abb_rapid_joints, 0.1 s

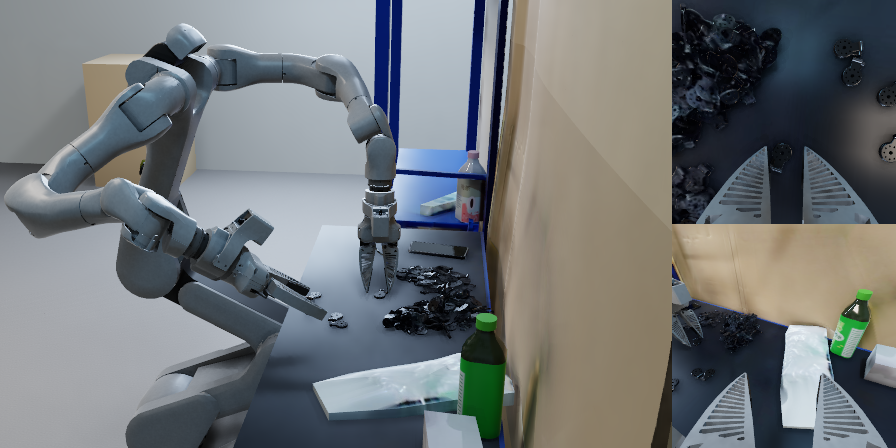R joints -123 -36 68 -121 34 -37 61, 359 -488 190, 74 35 -57, 42 -91 0, 92. L joints -19 11 104 -85 -62 67 -28, 465 -60 29, 0 -11 -99, -100 -8 1, 44. Camera 536 -1769 813, -9 93 -34, 99 10 0
T_ROB_R: MoveAbsJ [-122.7,-35.7,67.6,-121.0,33.8,-37.5,60.6], vmax, fine, tool0;
T_ROB_R: g_MoveTo 92.3;
T_ROB_L: MoveAbsJ [-19.4,10.9,104.3,-85.0,-61.6,66.5,-28.5], vmax, fine, tool0;
T_ROB_L: g_MoveTo 43.8;

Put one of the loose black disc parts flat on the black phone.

T_ROB_R: g_MoveTo 94.1;
T_ROB_L: MoveAbsJ [-19.5,11.0,104.5,-84.9,-61.4,66.4,-28.6], vmax, fine, tool0;
T_ROB_L: g_MoveTo 43.9;
